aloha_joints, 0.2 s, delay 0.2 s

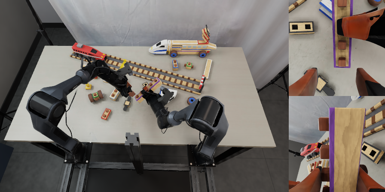R joints 54 100 -27 46 -54 44, 289 -40 130, 88 37 -30, -4 -58 -81, 43. L joints -27 94 -65 -38 55 57, 273 47 157, 4 -55 -83, -90 -39 22, 50. Camera -192 -49 903, 50 3 -86, 3 -100 -2
[-0.479, 1.641, -1.133, -0.657, 0.963, 0.990, 0.50, 0.950, 1.739, -0.469, 0.804, -0.946, 0.770, 0.43]

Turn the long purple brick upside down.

[-0.484, 1.657, -1.139, -0.677, 0.979, 0.996, 0.52, 0.952, 1.722, -0.482, 0.807, -0.969, 0.763, 0.29]
